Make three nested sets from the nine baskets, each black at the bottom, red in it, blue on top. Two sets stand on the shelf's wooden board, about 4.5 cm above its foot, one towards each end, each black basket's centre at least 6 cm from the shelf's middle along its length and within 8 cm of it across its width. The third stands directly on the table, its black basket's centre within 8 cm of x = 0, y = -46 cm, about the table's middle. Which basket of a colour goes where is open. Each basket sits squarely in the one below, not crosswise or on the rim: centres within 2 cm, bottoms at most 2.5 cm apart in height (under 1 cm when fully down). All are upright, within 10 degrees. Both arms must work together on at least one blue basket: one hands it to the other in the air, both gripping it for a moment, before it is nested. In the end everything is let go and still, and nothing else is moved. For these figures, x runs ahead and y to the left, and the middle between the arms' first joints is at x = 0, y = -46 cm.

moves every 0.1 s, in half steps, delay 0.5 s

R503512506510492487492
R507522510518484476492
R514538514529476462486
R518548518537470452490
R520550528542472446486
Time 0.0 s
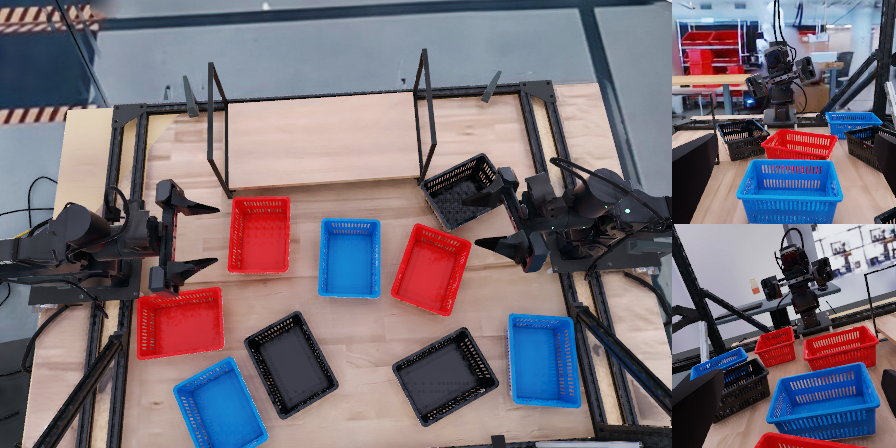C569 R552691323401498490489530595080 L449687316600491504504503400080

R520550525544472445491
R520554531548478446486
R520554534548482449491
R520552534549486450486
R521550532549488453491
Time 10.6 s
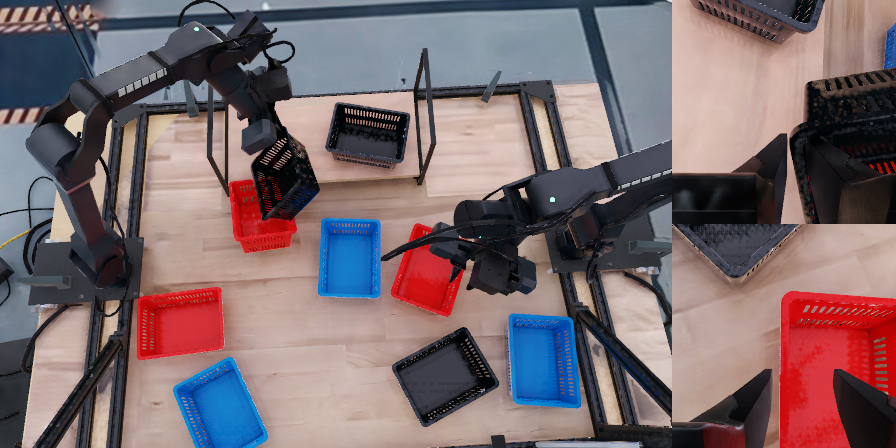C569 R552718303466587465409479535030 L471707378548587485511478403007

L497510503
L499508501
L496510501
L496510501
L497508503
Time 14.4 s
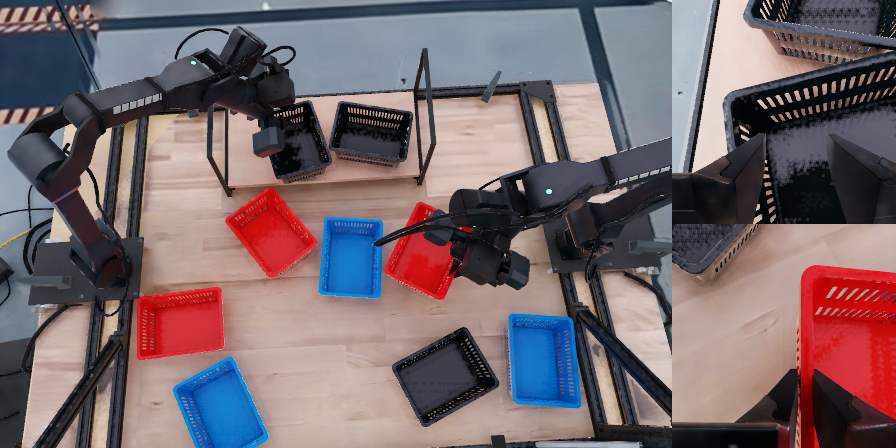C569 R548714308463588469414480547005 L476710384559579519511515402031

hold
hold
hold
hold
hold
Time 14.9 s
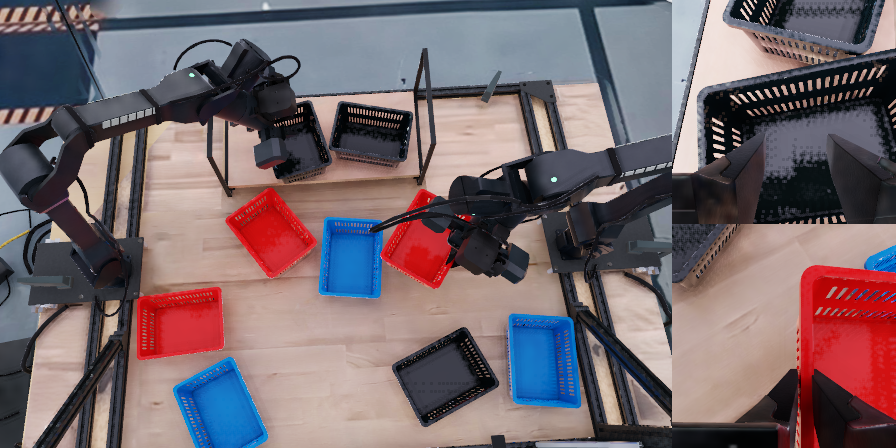C569 R547710310461588472417480551005 L476709380556580522515516402031

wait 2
R483482514500512500496 L503496472500490506500
R465466533500522500496 L501496442499482513500
R441450554500536500496 L501498408496470518500
R425446567500544500496 L499500390496464521500
R411452575499550499496 L499510373494460523500
R406462581499552499496 L499518373493458524500
R410472588499554501496 L498528374493460524500
R414478598499556501496 L499532376493464521500
R427488605497558500496 L501532383493470516500
R434492612499562501496 L501532388493474513500
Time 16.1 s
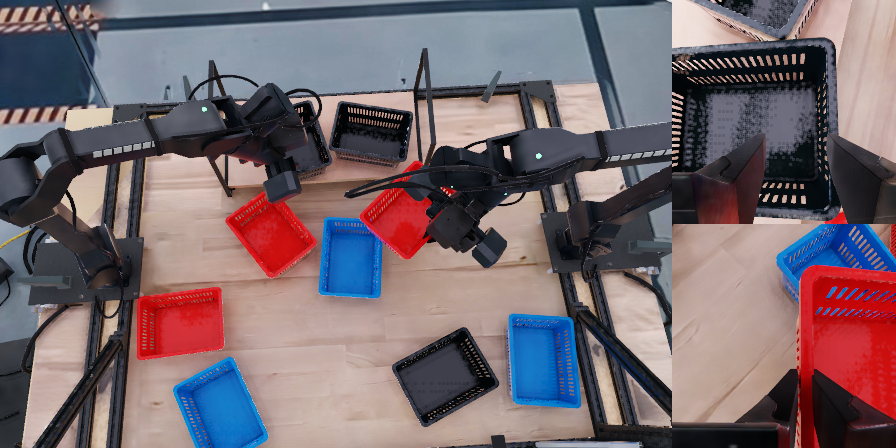C569 R534701321456588483433480571005 L477708359540587530532517407031

R450502613499564501496 L501528414494482509500
R461504613499562501496 L501522436496488507500
R475508591499550501496 L500510472499494504500
R483506571500538503496 L500502492
R493504535500520500496
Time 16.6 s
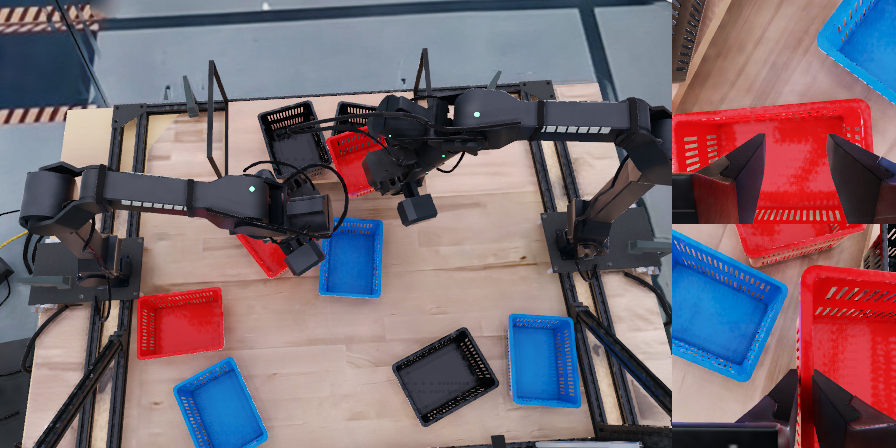C569 R513696344453588505473481594005 L477715328514594532556519419031

R496500513500506500496
hold
hold
hold
hold
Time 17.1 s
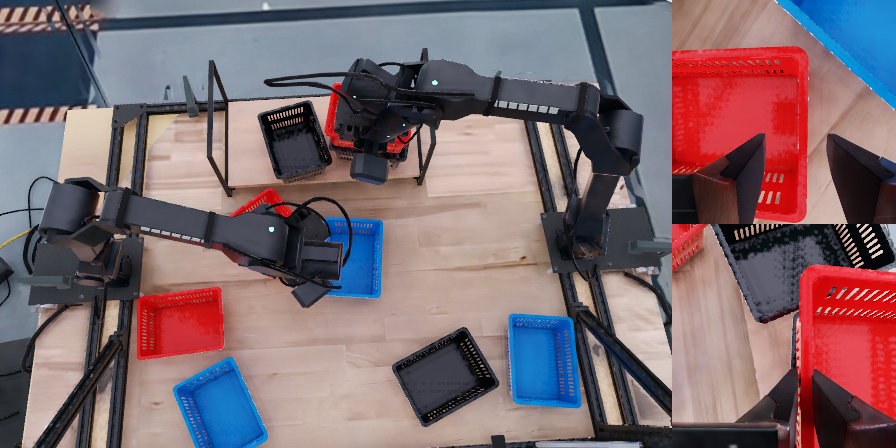C569 R505698367459588524515480597005 L477719317508595531561520423031

hold
R503518503 L497522500
R507536510503502503496 L494546500
R504550507 L496554501501500501490
R500556503 L500548500501500501490
R497546500 L500528500500498500472
R499542501 L500510500500500500478
R499524501501500501527 L500502500500500500490
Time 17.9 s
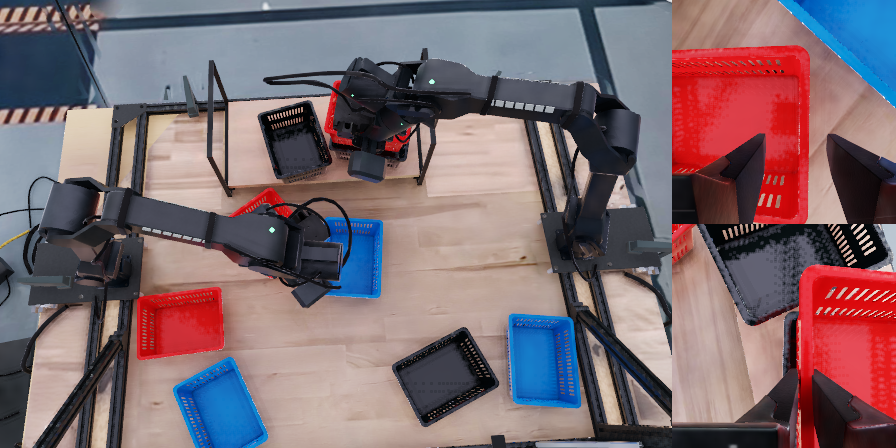C569 R506700368459588525517480597005 L477721318507595531561520423031

R501510501500502500527
R500482475500498503521 L496472499
R503464452500496506500 L492444500
R502474421500494511500 L487418501
R502494401500492514500 L480410503
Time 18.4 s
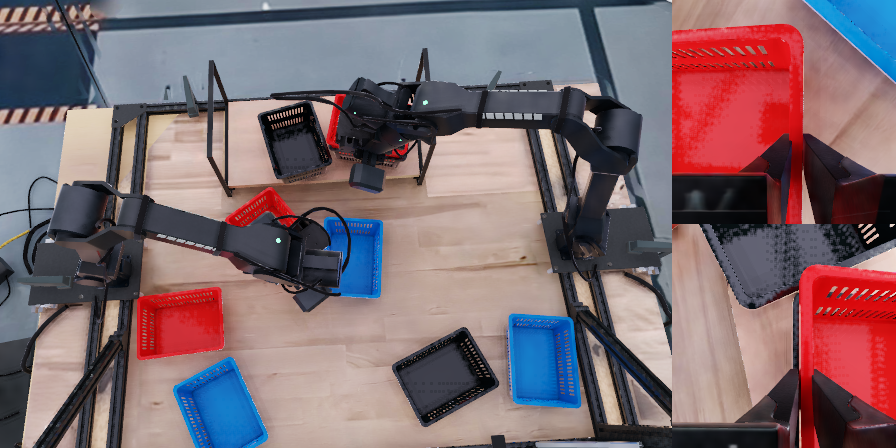C569 R506711368458587526517480596008 L476729318507595532561521424005

R502506412500492511500 L484426504500502497496
R501502439501494510500 L490446504
R501500473 L496474501
R501502490 L499490499
hold
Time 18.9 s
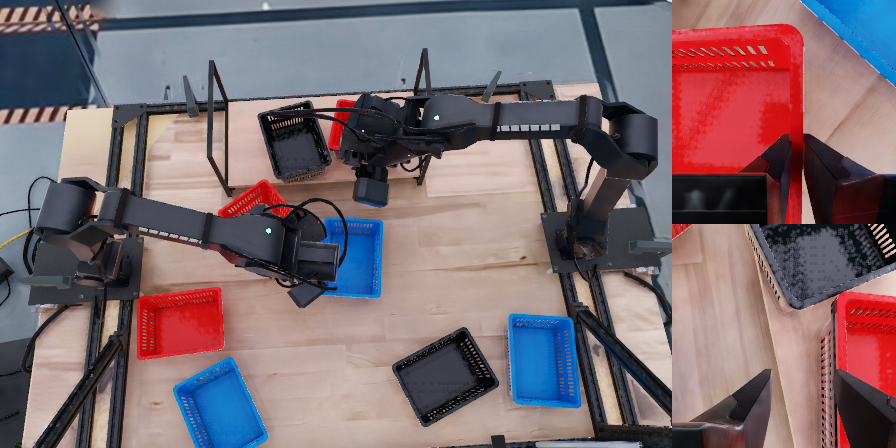C569 R506707357453584525515479597030 L474717318507595532561521424005

hold
hold
hold
R501500473500498503500 L501474504500504500496
R503500446499496507500 L501448510500508500496
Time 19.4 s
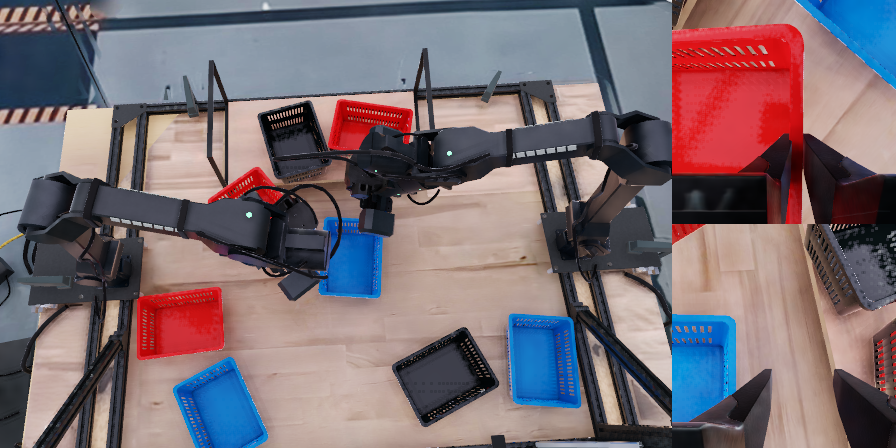C569 R506708347447581524513479597030 L473708318508595532560521423005

R502506409500492511500 L516428527501516499496
R501514388499490513500 L524426544500520500496
R498522377499490510500 L537444568500526500496
R494524378499492507500 L540468585500528500496
R484528388499494504500 L530496597500528500496
R478528397 L522510603500524500495
R480524424 L509520602500518500496
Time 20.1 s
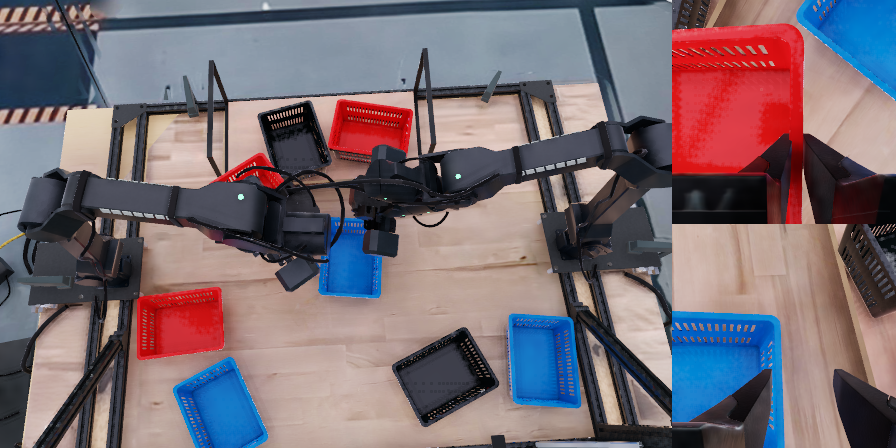C569 R506709334442578522510480597030 L475698322510594531555521419005

R481518445 L499520595501516501496
R490510473 L493516575500512500495
R497504489 L495512557500508500495
L497508528
L500500508
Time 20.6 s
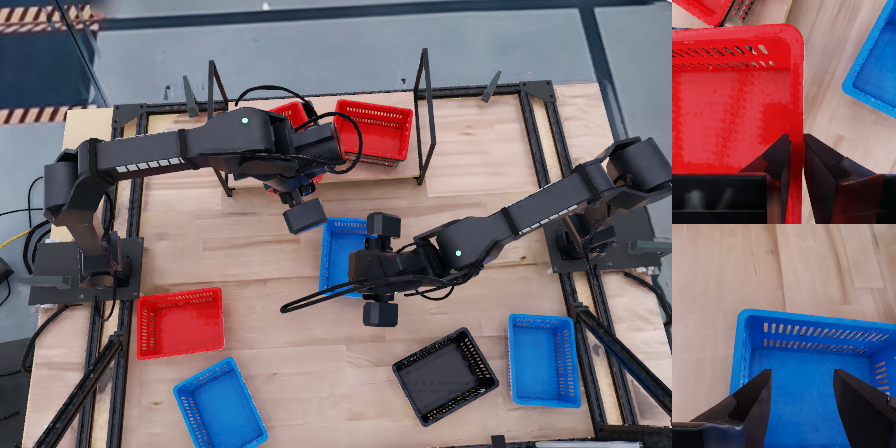C569 R503715306437575519506480598030 L482694345517595528536521409005

hold
hold
hold
hold
R497524500 L500520500
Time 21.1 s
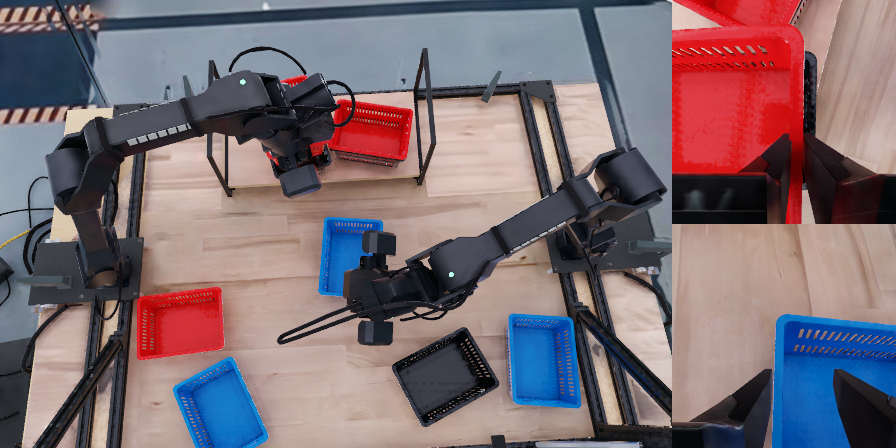C569 R502717302437575519506480598030 L481697359518595527529521406005

R497548497 L500538500
R497558497501500499491 L503550500
R499554496500502500491 L503552500
R499532499500500500472 L501546499499502499495
R500514503500500500477 L501538499
R500500500500500500489 L503522500500500497526
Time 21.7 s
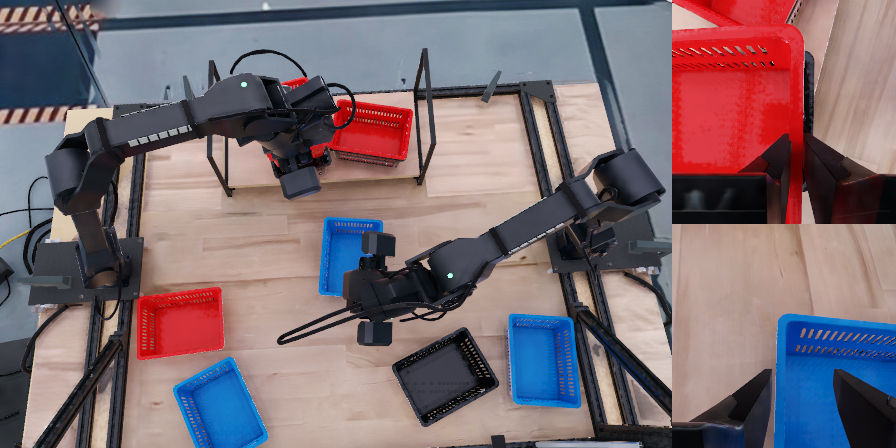C569 R501720301437575519506480598030 L481700359518595526528521406005

L501508499501500499526
R494474503 L484474499496502496521
R492450506 L467450499493506493500
R469420517500492500496 L431440488479518482500
R449408526501488501496 L404448475467528473500
